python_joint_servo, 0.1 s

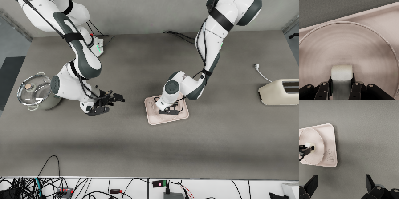R joints 20 18 2 -109 33 130 -4, 555 -188 210, -8 45 -89, 10 -89 -45, 88. L joints -31 40 -6 -98 6 137 -38, 532 125 36, -1 2 -100, -6 -100 -2, 33. Camera 798 37 937, -34 -4 -94, 0 100 -5
right.servo_j([0.347, 0.322, 0.042, -1.908, 0.585, 2.261, -0.075])
right.gripper.move(0.088)
left.servo_j([-0.545, 0.705, -0.104, -1.711, 0.111, 2.387, -0.655])
left.gripper.move(0.033)

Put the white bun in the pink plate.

right.gripper.move(0.089)
left.servo_j([-0.544, 0.716, -0.108, -1.701, 0.108, 2.404, -0.653])
left.gripper.move(0.032)
